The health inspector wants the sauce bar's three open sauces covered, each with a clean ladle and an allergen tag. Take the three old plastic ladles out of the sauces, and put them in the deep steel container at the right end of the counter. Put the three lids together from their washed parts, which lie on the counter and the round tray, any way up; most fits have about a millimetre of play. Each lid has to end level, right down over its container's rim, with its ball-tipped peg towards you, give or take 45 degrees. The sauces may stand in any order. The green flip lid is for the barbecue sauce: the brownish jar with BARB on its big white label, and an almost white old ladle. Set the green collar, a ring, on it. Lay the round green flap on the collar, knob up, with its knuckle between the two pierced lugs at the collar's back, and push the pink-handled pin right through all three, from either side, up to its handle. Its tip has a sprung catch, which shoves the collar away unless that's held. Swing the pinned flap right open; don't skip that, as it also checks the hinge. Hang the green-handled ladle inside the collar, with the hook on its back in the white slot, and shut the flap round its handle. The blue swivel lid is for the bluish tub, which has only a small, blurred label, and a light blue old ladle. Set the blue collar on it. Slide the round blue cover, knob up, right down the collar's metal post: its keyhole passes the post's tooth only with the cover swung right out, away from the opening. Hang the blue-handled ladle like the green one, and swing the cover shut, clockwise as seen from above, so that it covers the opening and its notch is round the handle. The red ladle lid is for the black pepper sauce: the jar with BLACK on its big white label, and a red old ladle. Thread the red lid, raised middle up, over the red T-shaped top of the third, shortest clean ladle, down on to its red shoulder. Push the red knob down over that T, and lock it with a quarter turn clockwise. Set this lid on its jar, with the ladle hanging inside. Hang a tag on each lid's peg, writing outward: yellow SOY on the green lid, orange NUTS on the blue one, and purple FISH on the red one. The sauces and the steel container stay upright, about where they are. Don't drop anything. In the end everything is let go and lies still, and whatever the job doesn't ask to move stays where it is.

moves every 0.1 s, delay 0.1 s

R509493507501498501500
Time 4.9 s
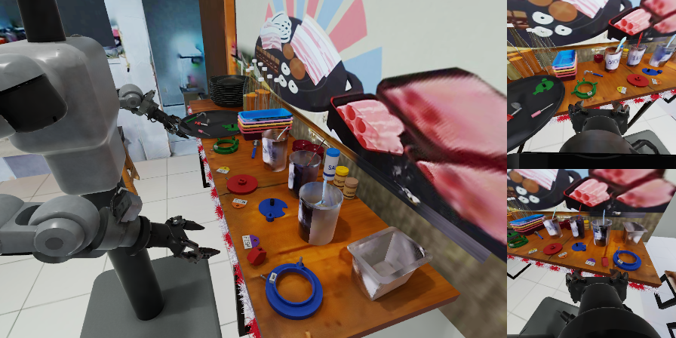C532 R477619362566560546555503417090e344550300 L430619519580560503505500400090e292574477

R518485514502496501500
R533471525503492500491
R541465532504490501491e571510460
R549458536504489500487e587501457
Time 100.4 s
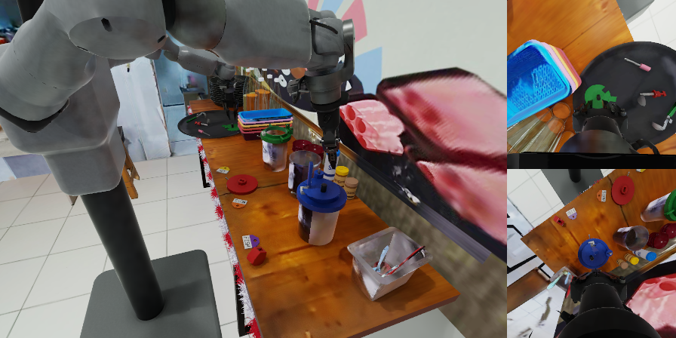C532 R555586390525597506525487596000e468495326 L471633601506599515403502523032e392528551

L498521503
L499516504
L498514504
L498508503501500501469
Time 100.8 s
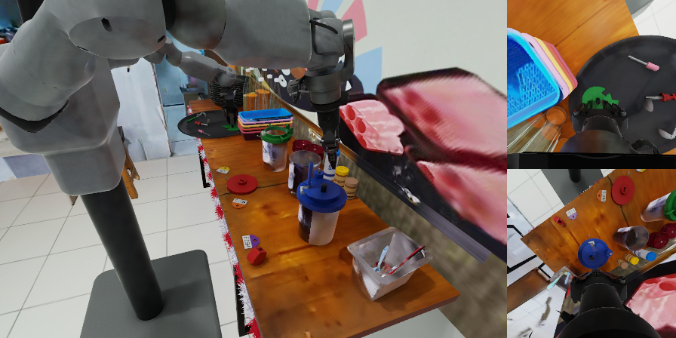C532 R555586390525597506525487596000e468495326 L470642602506599515403502523032e395532550

L499503501501501501469
L500500501500501500480
L500500500500500500486
L500500501500500500486
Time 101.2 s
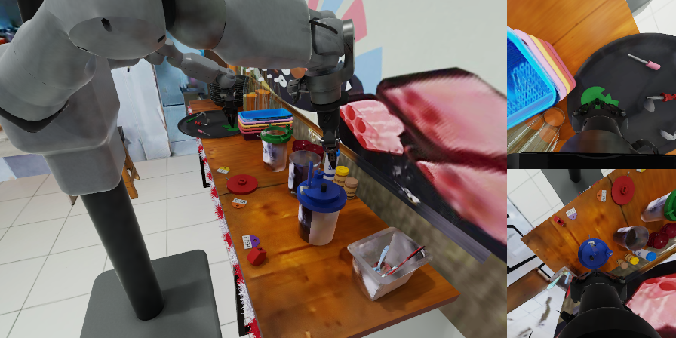C532 R555586390525597506525487596000e468495326 L470642603505599516403501524015e395532549

L500500500500500500486
hold
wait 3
L500489500
L500477500
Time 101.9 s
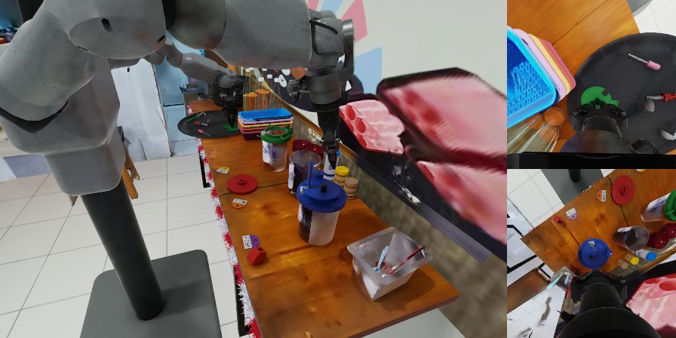C532 R555586390525597506525487596000e468495326 L470642603505599516403501524015e395532550

L499463501
L497457501
L490458505499502498490
L483463508499504497490
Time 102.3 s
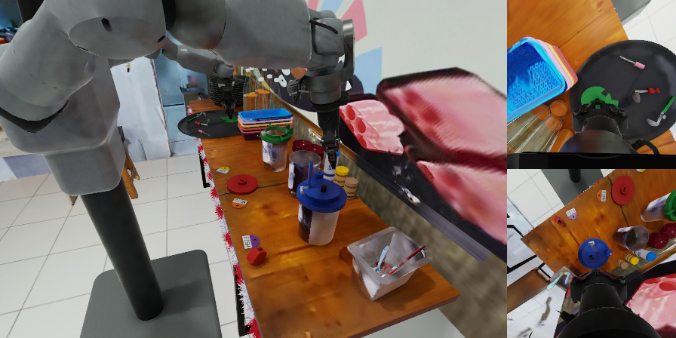C532 R555586390525597506525487596000e468495326 L468628604505599515403501524015e389526551

L483469505499504497490
L491472496499503497490
L503471478500504498490
L510469466500505498490e482499502
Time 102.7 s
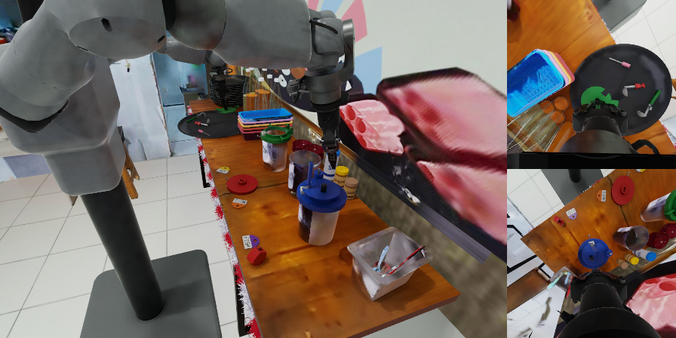C532 R555586390525597506525487596000e468495326 L462614603509599514404504528015e377522554

L522470451499507498490e492499501
L526471445499506499490
L529472441500506499490
L530473442500506499490
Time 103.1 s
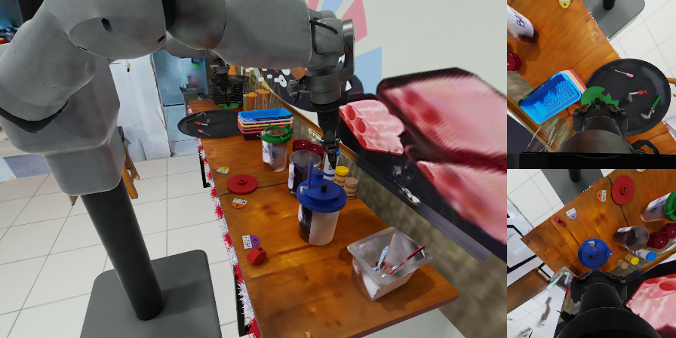C532 R555586390525597506525487596000e468495326 L469604585511599513406506534015e375521554

L529475442500505500490
L529475443500505500490
L530478443500505500490
L531480443500505500490
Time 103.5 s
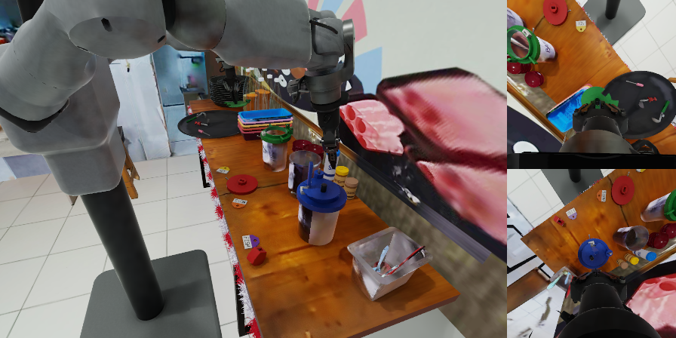C532 R555586390525597506525487596000e468495326 L481594562511599512408506540015e383516552

L532484443501505500490
L532487444501504500490
L533492443501503501490
L534495444501503501490
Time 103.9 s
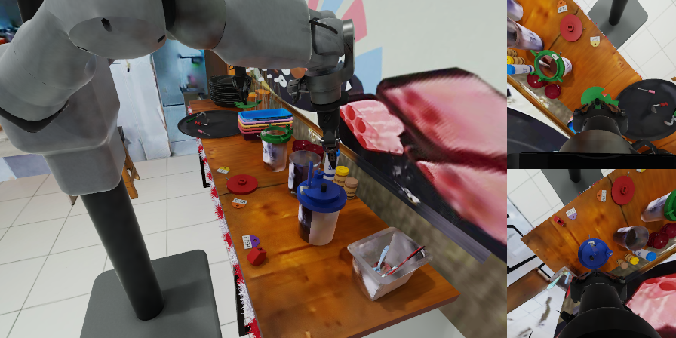C532 R555586390525597506525487596000e468495326 L496588536511599512411505545015e400510545

L536499445e546484472
L536502447501502501490e546484467
L536503450502502502490
L536505450
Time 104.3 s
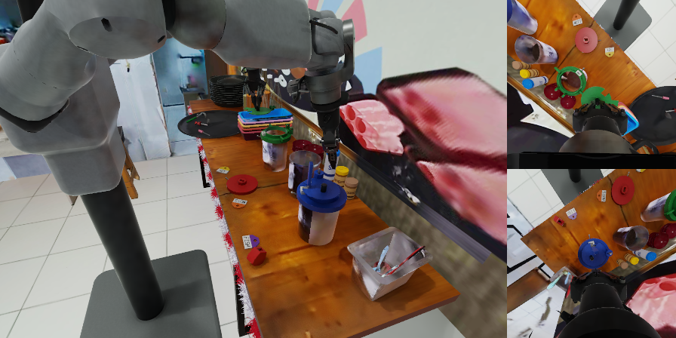C532 R555586390525597506525487596000e468495326 L509588515510599513412503548015e417506535

L533506456501501501490
L529504461e534495461
L522506472e524493468
L516508483502500500490
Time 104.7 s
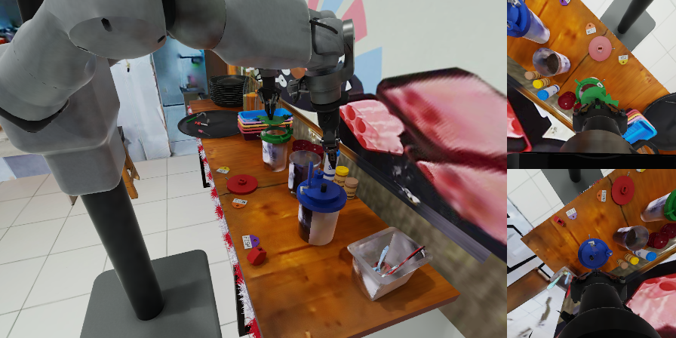C532 R555586390525597506525487596000e468495326 L521590496509599513413501550015e432506520

L508512495
L503515498
L501510503
L501503502e501495497
